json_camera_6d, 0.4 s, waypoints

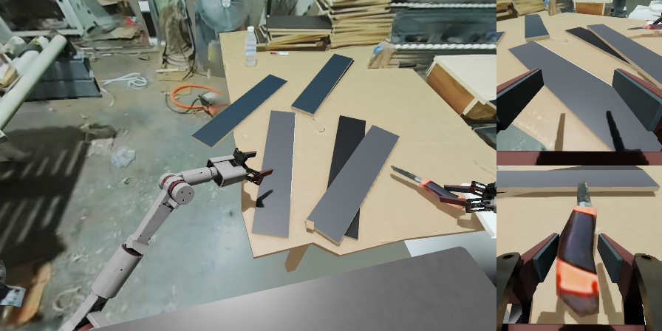R 636 91 758, -63 -5 78, 64 -60 48, 47. L 50 -10 767, 76 -16 63, 57 65 -51, 78. Base. Head -12 52. Camera 696, 0 -63 -78
{"right": {"position": [0.636, 0.091, 0.758], "rotation": [-0.439, -0.801, -0.407, 0.643, -0.596, 0.481], "gripper": 0.047}, "left": {"position": [0.050, -0.010, 0.767], "rotation": [0.328, -0.743, -0.583, 0.566, 0.649, -0.509], "gripper": 0.078}, "base": [0.000, 0.000, 0.000], "head": [-0.210, 0.906]}

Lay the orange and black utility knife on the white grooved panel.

{"right": {"position": [0.634, 0.076, 0.742], "rotation": [-0.440, -0.800, -0.407, 0.641, -0.598, 0.482], "gripper": 0.002}, "left": {"position": [0.049, -0.010, 0.767], "rotation": [0.328, -0.744, -0.583, 0.566, 0.649, -0.509], "gripper": 0.078}, "base": [0.000, 0.000, 0.000], "head": [-0.207, 0.905]}
